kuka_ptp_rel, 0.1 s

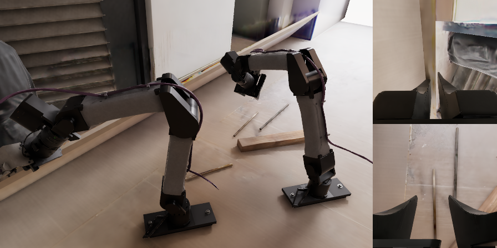R joints 19 115 96 -47 50 58, 460 -188 139, 49 -64 -59, -77 -63 4, 59. L joints 76 82 69 -32 8 -61, 146 596 206, 30 64 -71, 61 44 66, 10. Camera -541 340 746, 80 -19 -57, -23 -97 0

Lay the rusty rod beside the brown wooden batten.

R: PTP_REL {A1 -0.03, A2 0.13, A3 0.05, A4 -0.07, A5 -0.05, A6 -0.13}
R: GRIP(59.9)
L: PTP_REL {A1 2.38, A2 -2.30, A3 -5.78, A4 5.49, A5 3.28, A6 0.00}
L: GRIP(0.0)
